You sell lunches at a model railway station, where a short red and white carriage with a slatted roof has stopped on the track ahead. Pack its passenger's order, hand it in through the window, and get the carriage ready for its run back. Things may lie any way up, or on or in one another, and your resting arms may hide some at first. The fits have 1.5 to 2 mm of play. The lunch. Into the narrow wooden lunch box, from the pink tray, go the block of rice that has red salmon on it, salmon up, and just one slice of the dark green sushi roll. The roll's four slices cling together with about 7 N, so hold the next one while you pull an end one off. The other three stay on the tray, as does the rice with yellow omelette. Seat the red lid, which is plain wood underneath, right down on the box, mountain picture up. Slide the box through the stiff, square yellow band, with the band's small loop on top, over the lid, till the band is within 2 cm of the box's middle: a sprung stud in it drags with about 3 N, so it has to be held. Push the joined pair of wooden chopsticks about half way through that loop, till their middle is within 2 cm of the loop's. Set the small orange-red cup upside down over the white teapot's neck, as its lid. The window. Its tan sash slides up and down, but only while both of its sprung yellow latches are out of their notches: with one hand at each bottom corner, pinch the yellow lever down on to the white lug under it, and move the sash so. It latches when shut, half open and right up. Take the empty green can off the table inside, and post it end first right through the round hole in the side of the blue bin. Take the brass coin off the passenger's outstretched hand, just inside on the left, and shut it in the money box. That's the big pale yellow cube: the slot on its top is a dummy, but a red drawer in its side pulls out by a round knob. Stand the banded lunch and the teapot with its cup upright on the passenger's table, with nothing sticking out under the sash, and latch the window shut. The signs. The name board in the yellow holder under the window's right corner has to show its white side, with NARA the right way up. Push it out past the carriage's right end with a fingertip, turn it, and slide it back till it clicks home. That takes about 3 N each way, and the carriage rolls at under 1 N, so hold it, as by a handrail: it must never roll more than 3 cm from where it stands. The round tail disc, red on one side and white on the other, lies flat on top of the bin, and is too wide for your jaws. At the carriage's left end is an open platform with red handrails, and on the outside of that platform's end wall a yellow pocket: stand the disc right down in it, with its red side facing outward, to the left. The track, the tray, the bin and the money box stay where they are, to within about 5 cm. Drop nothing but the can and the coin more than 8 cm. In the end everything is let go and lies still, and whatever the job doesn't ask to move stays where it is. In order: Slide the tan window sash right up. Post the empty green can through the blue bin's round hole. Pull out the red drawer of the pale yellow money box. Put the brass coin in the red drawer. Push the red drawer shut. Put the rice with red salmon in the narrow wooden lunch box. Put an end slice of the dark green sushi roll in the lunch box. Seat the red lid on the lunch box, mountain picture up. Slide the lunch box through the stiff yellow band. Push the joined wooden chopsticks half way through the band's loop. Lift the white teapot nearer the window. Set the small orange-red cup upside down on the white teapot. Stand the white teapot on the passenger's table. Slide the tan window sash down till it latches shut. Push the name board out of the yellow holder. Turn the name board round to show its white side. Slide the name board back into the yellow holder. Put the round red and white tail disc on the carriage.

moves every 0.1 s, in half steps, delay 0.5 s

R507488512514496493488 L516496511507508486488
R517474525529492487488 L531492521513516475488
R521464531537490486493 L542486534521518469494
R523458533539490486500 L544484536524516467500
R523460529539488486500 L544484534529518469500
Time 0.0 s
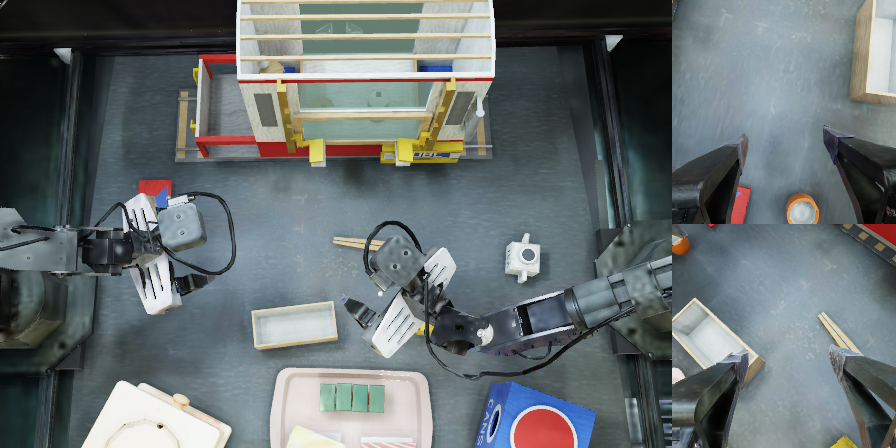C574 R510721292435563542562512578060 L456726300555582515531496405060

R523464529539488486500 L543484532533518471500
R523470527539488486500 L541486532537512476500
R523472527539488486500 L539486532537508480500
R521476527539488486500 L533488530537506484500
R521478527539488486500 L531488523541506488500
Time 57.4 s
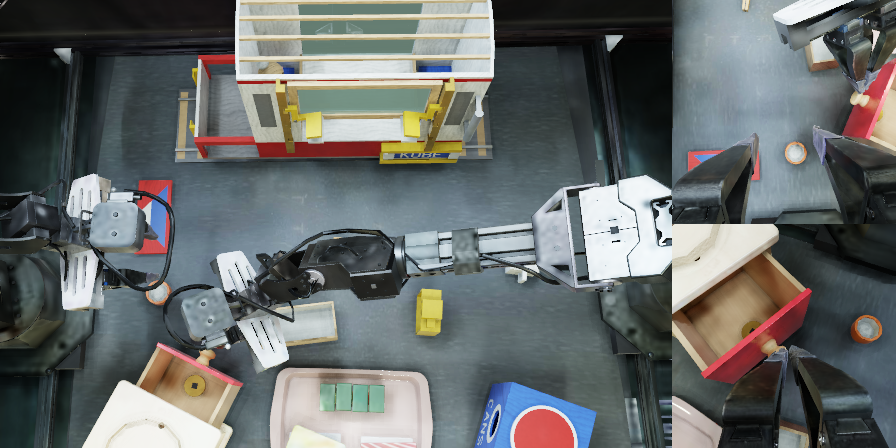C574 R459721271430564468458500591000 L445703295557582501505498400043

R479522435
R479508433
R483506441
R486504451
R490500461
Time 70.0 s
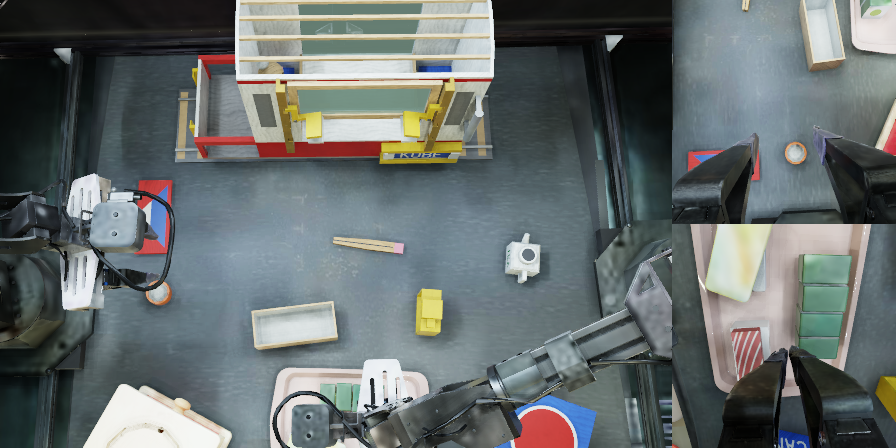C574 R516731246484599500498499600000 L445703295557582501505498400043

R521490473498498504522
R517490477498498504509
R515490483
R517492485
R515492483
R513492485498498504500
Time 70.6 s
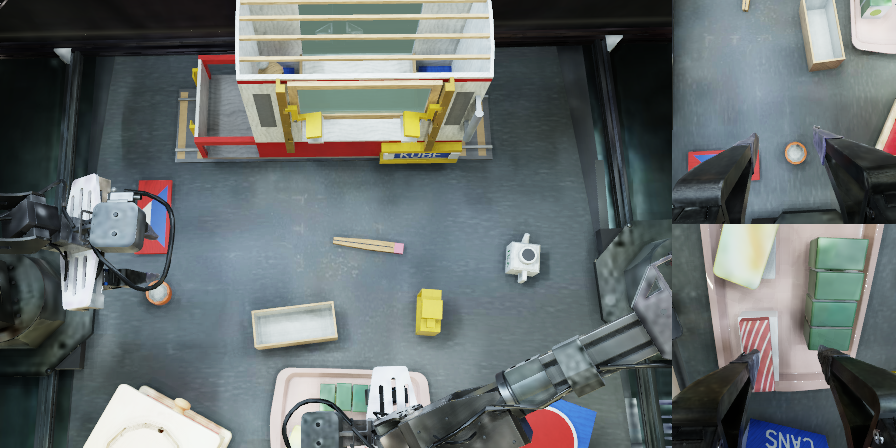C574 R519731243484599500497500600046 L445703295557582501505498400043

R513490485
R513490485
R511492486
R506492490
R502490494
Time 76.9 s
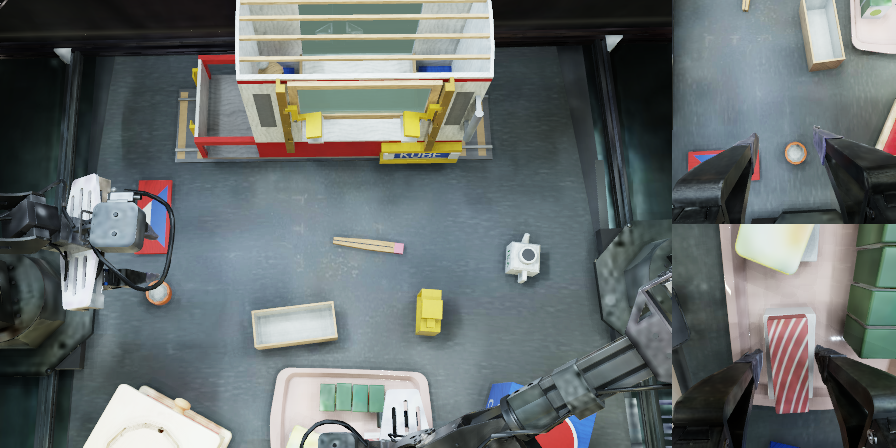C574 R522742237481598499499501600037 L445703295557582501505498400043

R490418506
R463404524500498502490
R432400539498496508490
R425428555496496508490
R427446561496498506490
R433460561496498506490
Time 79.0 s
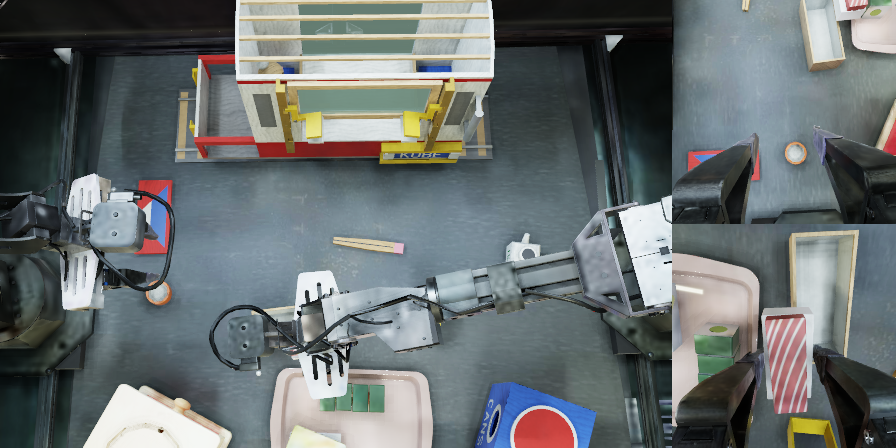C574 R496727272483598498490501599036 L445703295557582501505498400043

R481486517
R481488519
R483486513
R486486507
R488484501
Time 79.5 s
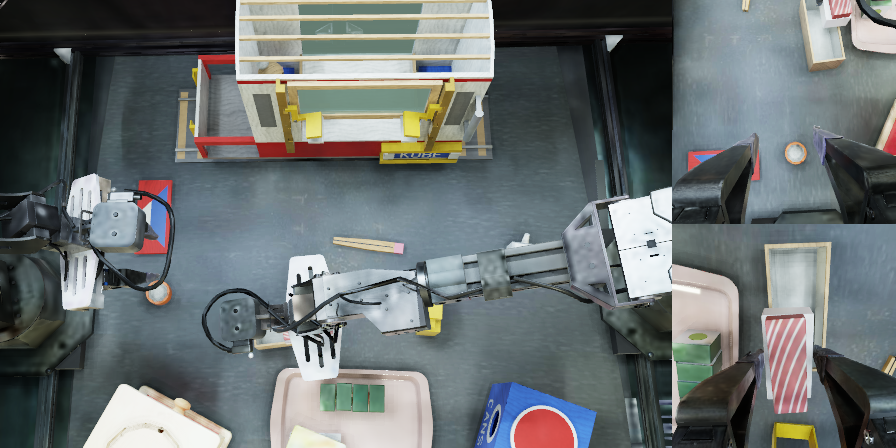C574 R494727276483599498489500599036 L445703295557582501505498400043

R490484500
R488486499
R488484499
R492488504
R496492500
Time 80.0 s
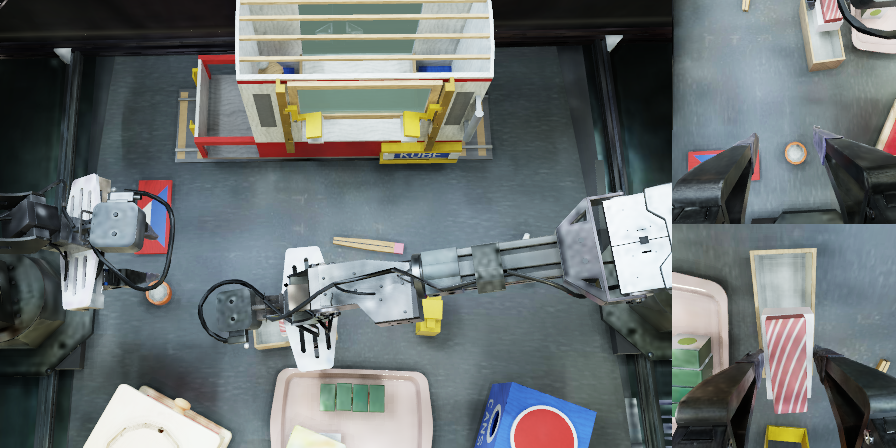C574 R492728279483599498489500599036 L445703295557582501505498400043

R498492502
R498494502
R498496500
hold
hold
hold
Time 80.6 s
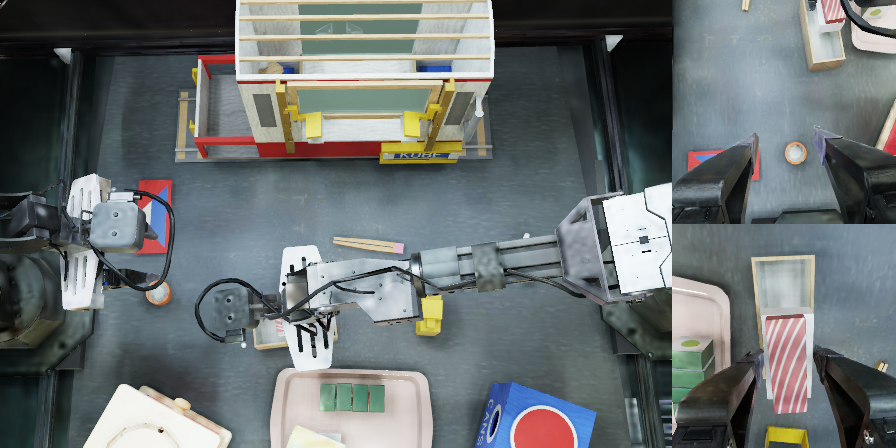C574 R491726279482598497489501599036 L445703295557582501505498400043

R494510492
R487518487500502502490
R489520487
R498522490
R502518490
R508524490502500496490
R516534493502500494490
R516534491500500492490
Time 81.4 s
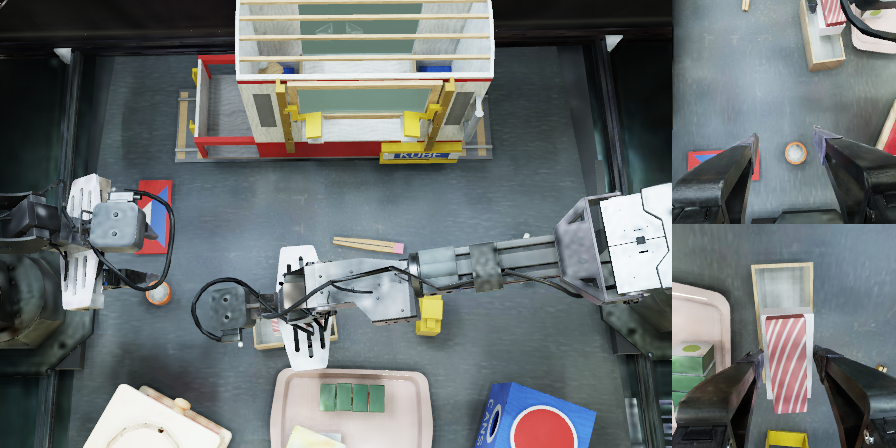C574 R490726279480598497490501599036 L445703295557582501505498400043

R515532489500498494490
R514532491
R516526491
R518516493500500498490
R514516495
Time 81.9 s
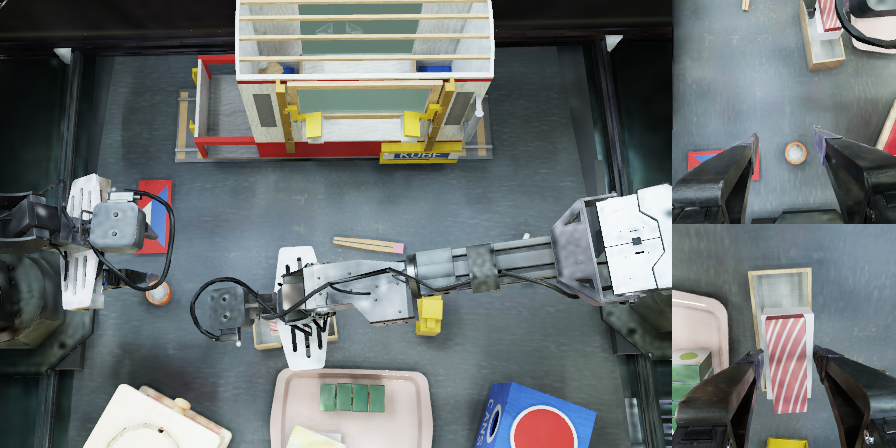C574 R489728279479598498491500600036 L445703295557582501505498400043

R508514500
R504506498
R506506496
R508508494
R508508496
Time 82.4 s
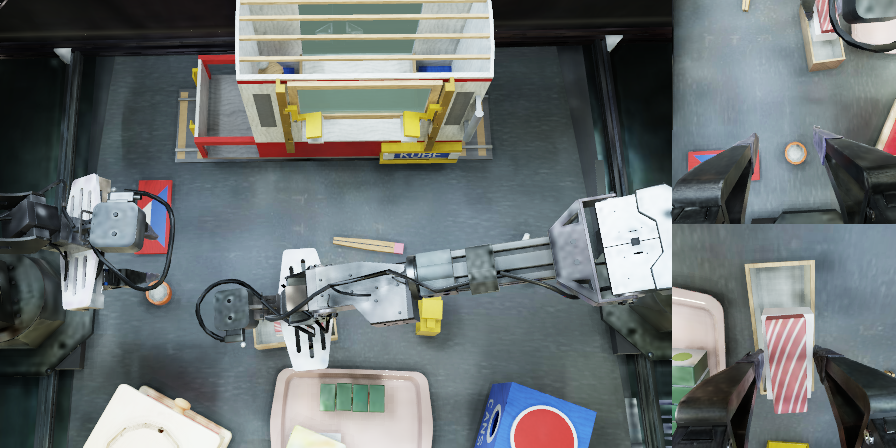C574 R491731279481598498491500600036 L445703295557582501505498400043

R508508496
R506506494
R506506496
R504502498
R502502496
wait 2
R500500498500500500514 L500500500500500500512
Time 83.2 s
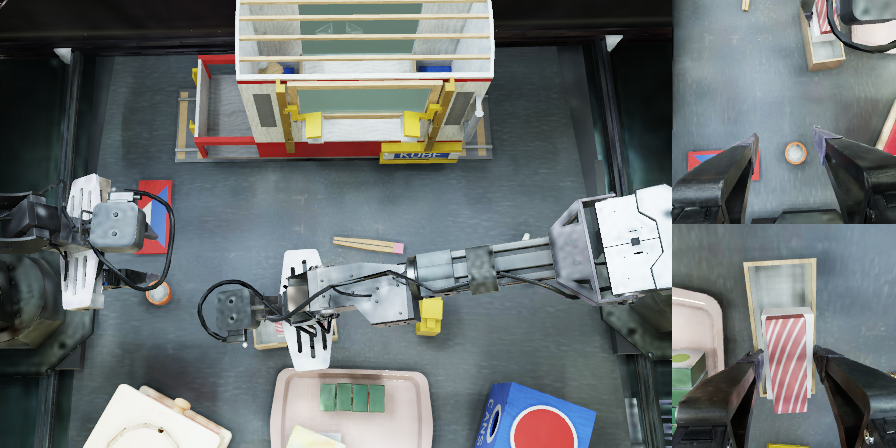C574 R491732279480598498491500600036 L445703295557582501505498400043

R500500498500500500512 L500500500502500500512
R500498500500500500510 L500500500502500500507
hold
hold
hold
R502470502496500504500
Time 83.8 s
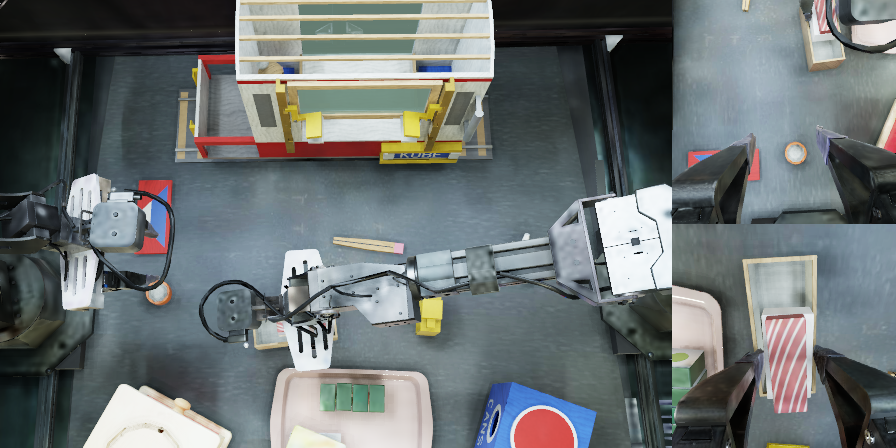C574 R491732279481598498491500600041 L445703295557582501505498400051

R504440504492500508500
R504436510492502508500
R507444522485504515500
R512450535479506521500
R510452539477510527500 L521512481
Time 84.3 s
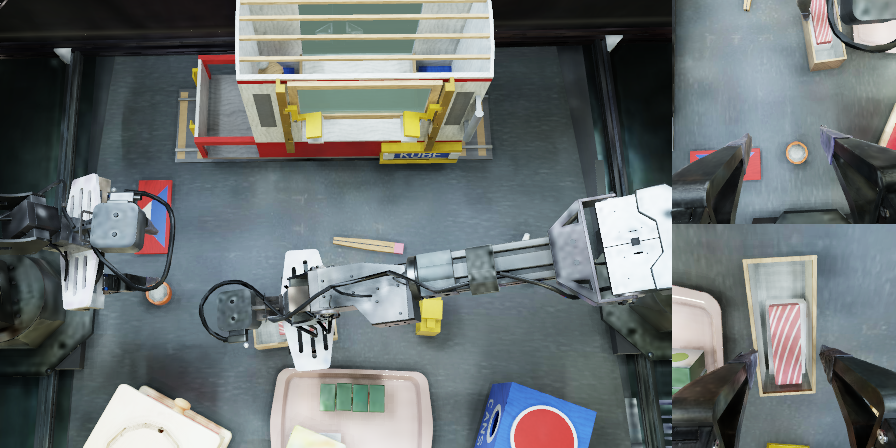C574 R491732279481598498491500600046 L445703295556583502505499400055

R510456539477512527500 L542524462498502500500
R509468526481510521500 L542526460500508500500
R511478519485508521500 L544530460502508500500
R511482517485510521500 L548532462
R509480516485510523500 L552536452502506500500
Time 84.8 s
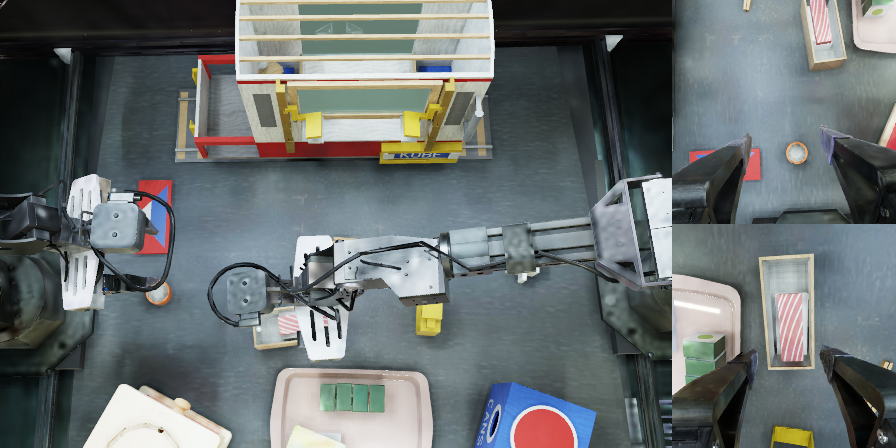C574 R493721280471595487491510599046 L445703295557582502506499400055

R511484513487512523500 L556532453504506500500
R514492507489512524500 L558530453504506500500
R514496503489514524500 L562524451504506496500
R510500504491510516500 L546512466502504496500
R510506498495512516500 L546512466502506496500
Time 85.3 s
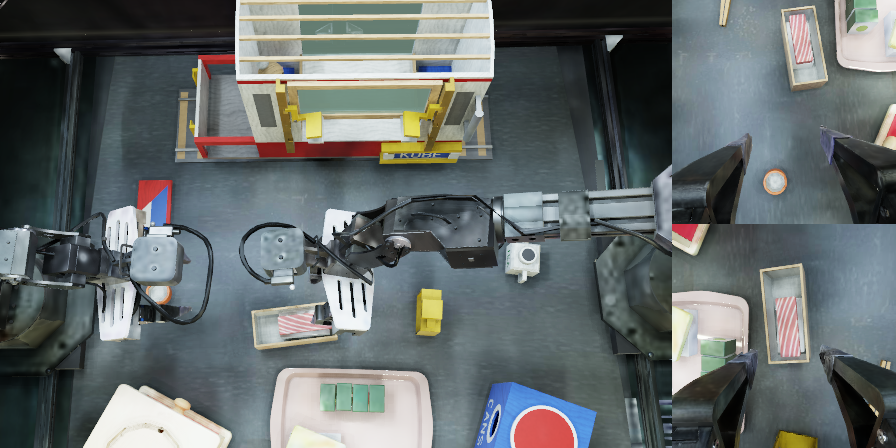C574 R496714283454586478493522597046 L456708286557582500504497400055

R516510491497514518500 L556516462502504496500
R521510485497514520500 L562520453502506496500
R515510485499510514500 L548510466502506496500
R517516485501512512500 L548510466502504496500
R519518483505512514500 L554514460500504496500
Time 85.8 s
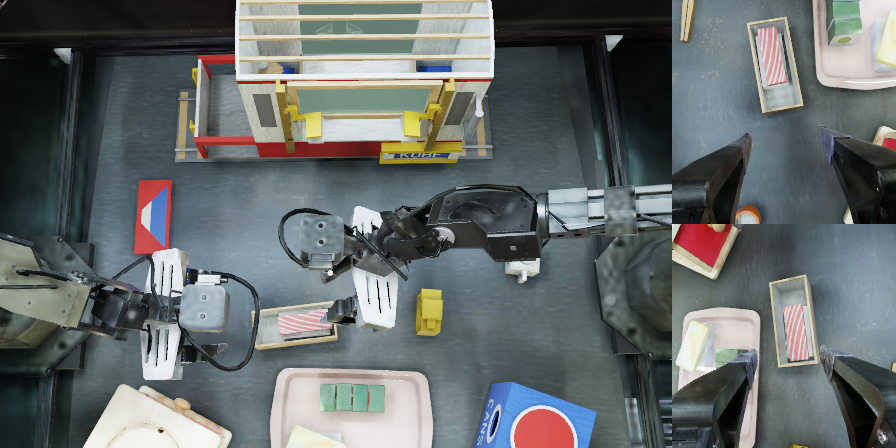C574 R499711283438575476496528596046 L466716276556583499501498400055

R523520475507514516500 L562520451500506496500
R519516481506510510500 L548508464502504494500
R519524477508510506500 L548510464502504496500
R521532471510510506500 L554512458502504496500
R524540459514508509500 L562516451500506496500
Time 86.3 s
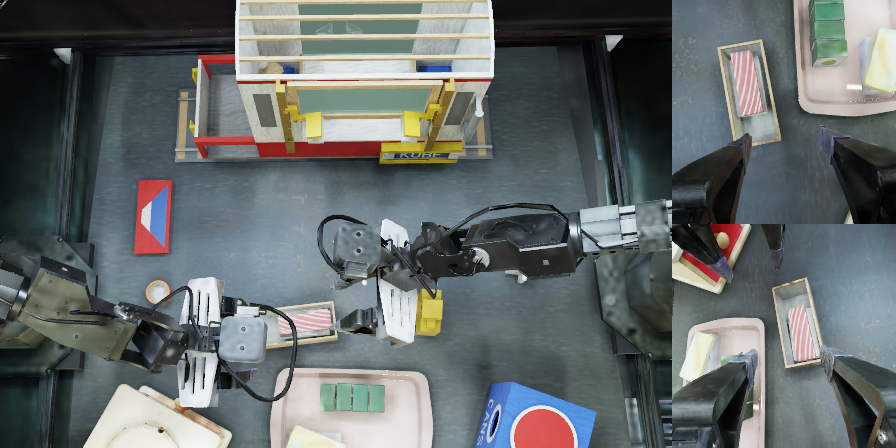C574 R502712280427565482501528596046 L476722268556583499500498400055

R517532469512502505500 L546506466500504494500
R518544465516500501500 L527494483500502494500
R520562461518502499500 L512488495
R522568449520500497500 L508486498
R518554463514500497500 L506484500
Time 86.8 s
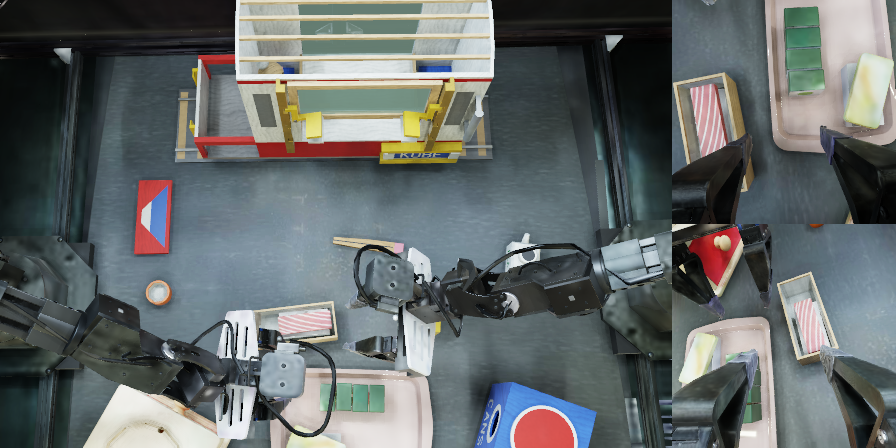C574 R507714274420559492507524597046 L487728258556583498498499400055

R515552475514500495500 L506484498
R511548480514502495500 L508484500
R513548479514500495500 L506484500
R509542478512498495500 L504488500
R507536482510498494500 L504490500
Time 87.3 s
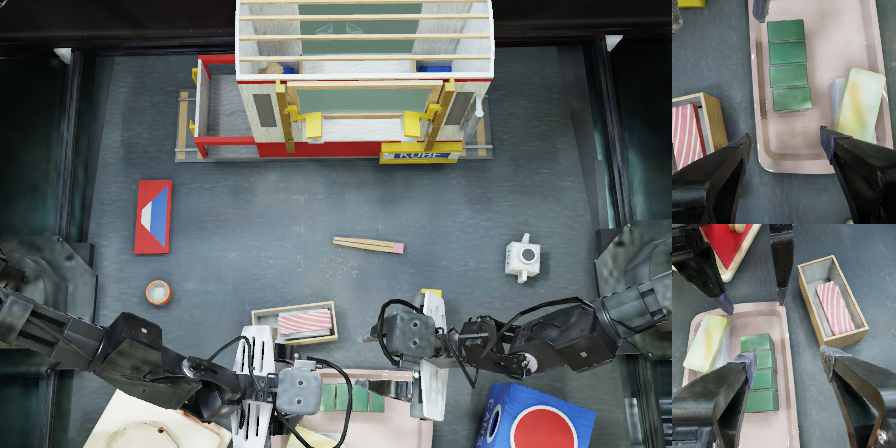C574 R511720263417556498507514599046 L491730255556583497497499400055

R503532488510500496500 L502492500
R499524488508500498500 L502494500
R499524488508500498500
R499524488508500498500
R501526488508498496500
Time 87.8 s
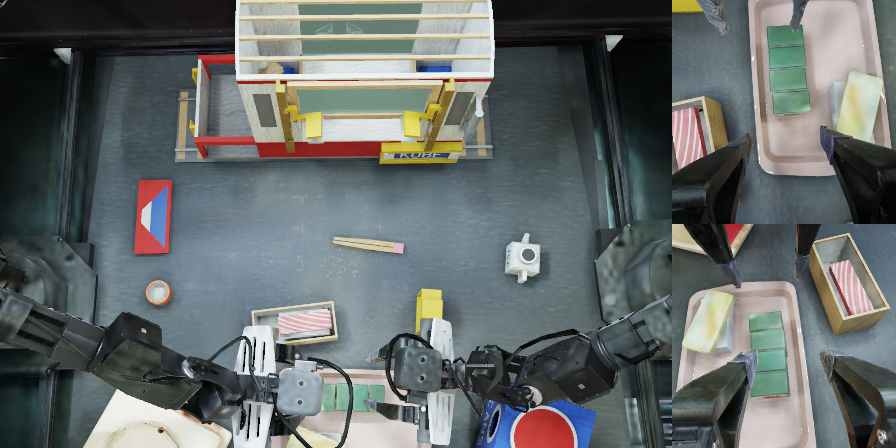C574 R513726258418557502507507599046 L491729255557582497496499400055

R498520492506498496500
R496518496
R494516500
R494514500
R496514500
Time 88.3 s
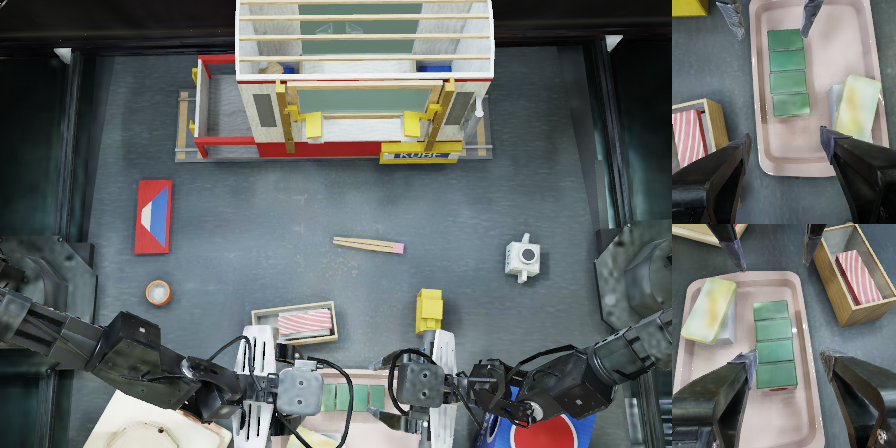C574 R514729256418557505508503600046 L492728255558582497497499400055

R496514500
R496510500
R496506500
hold
hold
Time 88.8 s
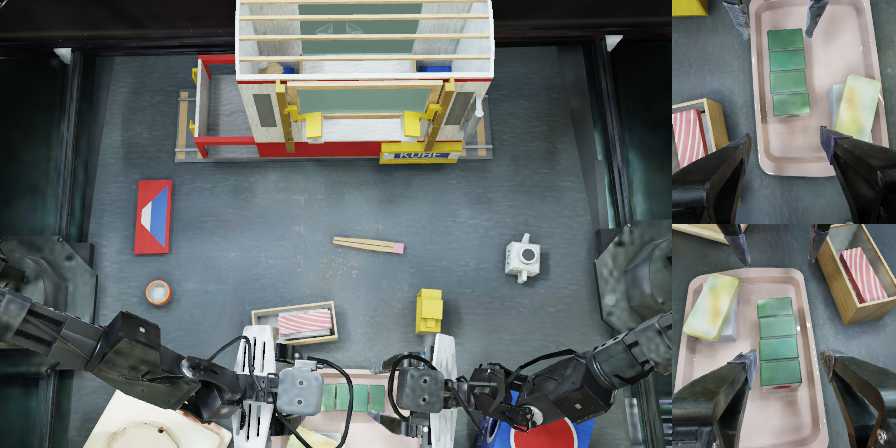C574 R515730255419558505507502600046 L492728255558582497497499400055

hold
hold
hold
hold
hold
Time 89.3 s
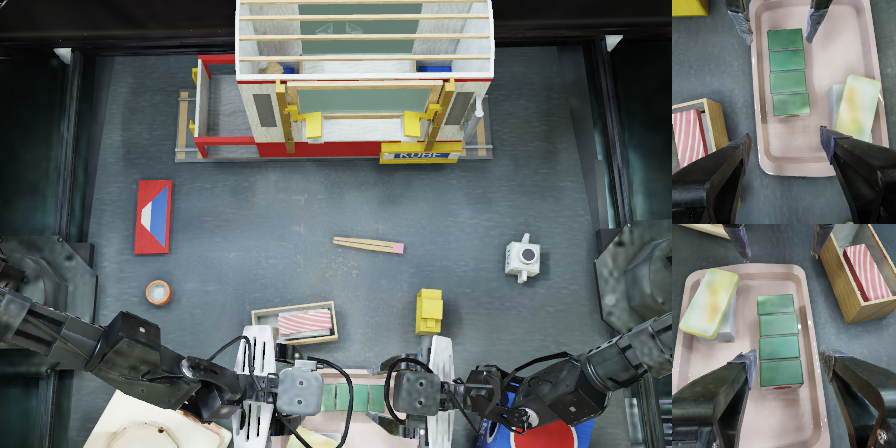C574 R514731255419558505507500600046 L492728255558582497497499400055

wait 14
R500504500500498500509 L498504496500498500500
R498508500498498500509 L498508492500496500500
R492512498498496500505 L504520492
R488514499500496500500 L511530488502496502500
R478518497 L518540497
R474520499 L522542503
R474518501498498500500 L522540507502498502500
R476516501 L520536511
R478516501 L516532511
R480512501 L514528509
